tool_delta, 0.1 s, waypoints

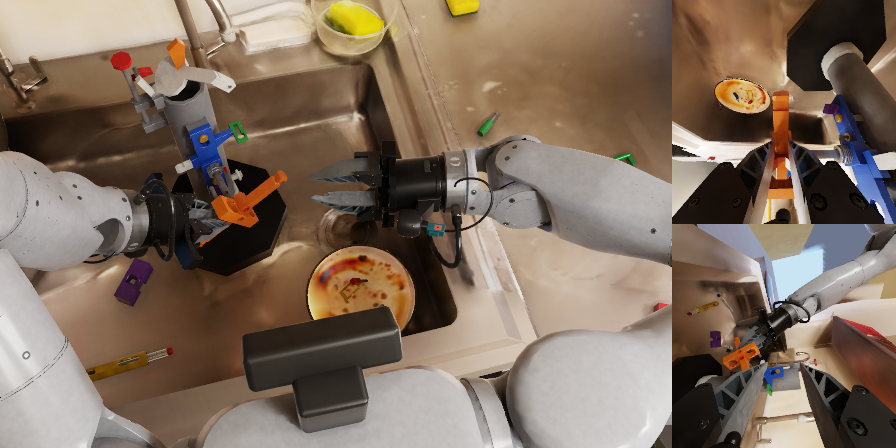R -20 763 422, -100 4 0, -4 -98 18, 37. L -157 878 438, 62 70 34, -46 -2 89, 14. Camera 1115, 0 90 44, 100 0 0

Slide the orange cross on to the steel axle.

R500500500500500500499 L499506499500500500486
